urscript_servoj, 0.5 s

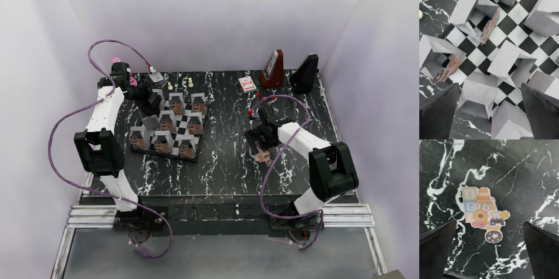R joints 19 92 56 -34 -2 -5, 296 -201 51, 31 14 -94, 41 -91 0, 88. L joints 3 108 100 -55 34 53, 443 258 182, 40 -54 -74, -83 -55 -5, 80. Camera -157 -3 956, 48 3 -88, 0 -100 -3
servoj([0.3380, 1.6089, 0.9822, -0.5964, -0.0366, -0.0882]) # right
rq_move(3) # right
servoj([0.0607, 1.8929, 1.7514, -0.9594, 0.6015, 0.9192]) # left
rq_move(25) # left

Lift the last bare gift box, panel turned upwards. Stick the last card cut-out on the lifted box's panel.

rq_move(0) # right
servoj([0.1426, 1.9776, 1.8161, -1.0842, 0.7444, 1.2545]) # left
rq_move(24) # left
